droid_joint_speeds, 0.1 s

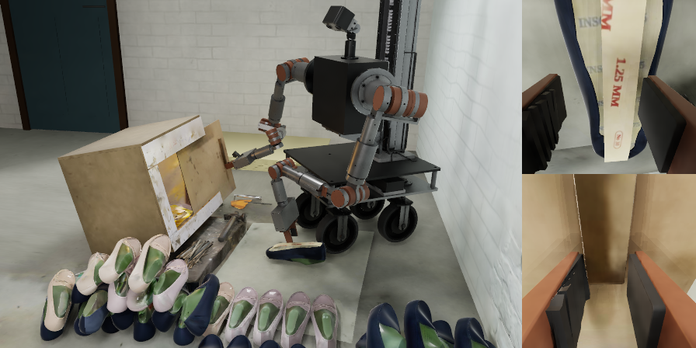R joints -99 64 49 -123 -52 101 86, 344 -447 254, 70 -57 -44, -62 -78 1, 21. L joints -101 -100 148 -83 -15 107 -26, 251 136 124, -23 14 -96, -72 -69 7, 43. Camera 945 1679 1012, -32 -88 -34, -94 34 0

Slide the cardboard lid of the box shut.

[0.57, 0.54, 0.16, 0.38, 0.37, 0.06, -0.41, 0.79, -0.14, 0.33, -0.45, -0.22, -0.41, -0.07, 0.44, 0.40]
